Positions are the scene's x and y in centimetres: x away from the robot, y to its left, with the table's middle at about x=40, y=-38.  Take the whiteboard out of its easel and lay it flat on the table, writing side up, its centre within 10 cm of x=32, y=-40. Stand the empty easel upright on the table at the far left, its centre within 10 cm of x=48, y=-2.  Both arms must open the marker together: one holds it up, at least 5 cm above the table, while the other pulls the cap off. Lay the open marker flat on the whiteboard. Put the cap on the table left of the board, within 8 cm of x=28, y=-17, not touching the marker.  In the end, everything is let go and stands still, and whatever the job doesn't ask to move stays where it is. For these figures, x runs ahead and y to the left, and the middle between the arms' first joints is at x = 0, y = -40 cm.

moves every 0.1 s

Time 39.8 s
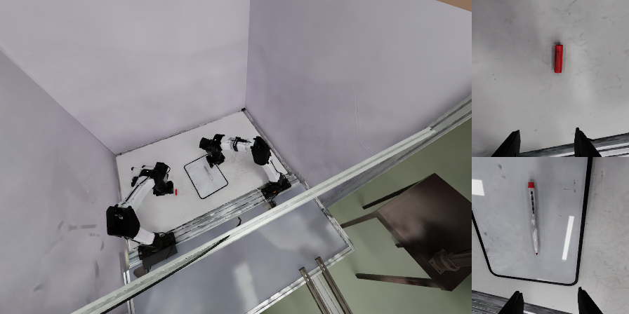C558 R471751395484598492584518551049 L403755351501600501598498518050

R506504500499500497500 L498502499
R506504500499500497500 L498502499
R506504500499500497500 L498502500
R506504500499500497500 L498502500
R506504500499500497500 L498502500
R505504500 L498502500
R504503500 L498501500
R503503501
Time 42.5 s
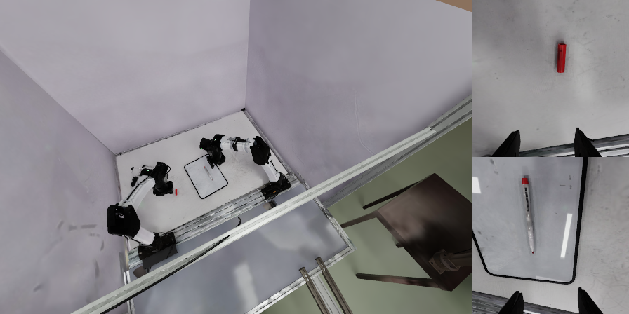C558 R473752395486599491584517551049 L403755351500600499598500518050

hold
hold
hold
hold
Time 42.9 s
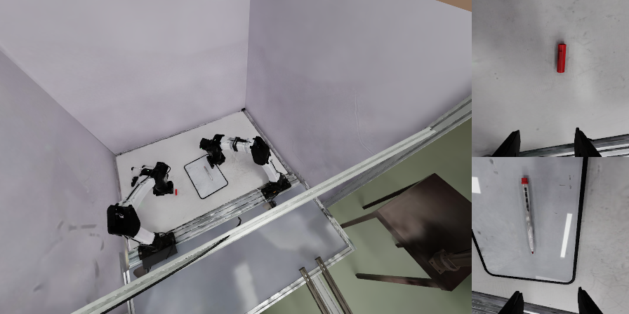C558 R473752395486599491584516551049 L403755351500600499598500518050

hold
hold
hold
hold
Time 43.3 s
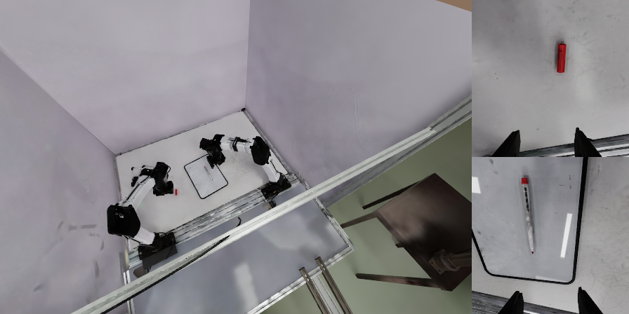C558 R473752395486599491584516551049 L403755351500600499598500518050

done
